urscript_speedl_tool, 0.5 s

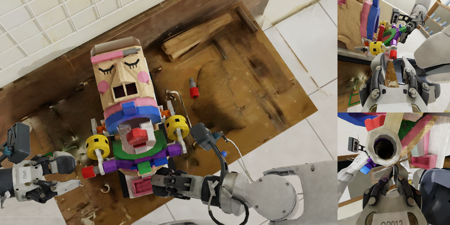R -30 911 102, -91 37 20, 36 93 -5, 0. L -184 878 112, 97 19 17, 24 -43 -87, 41. Camera 1114, 0 97 26, 100 0 0

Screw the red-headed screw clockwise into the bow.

speedl(in_tool([0.000, 0.000, 0.000, 0.00, 0.00, 0.00]), a=5) # right
rq_move(255) # right
speedl(in_tool([-0.003, 0.000, 0.001, -0.07, 0.05, -0.09]), a=5) # left
rq_move(170) # left
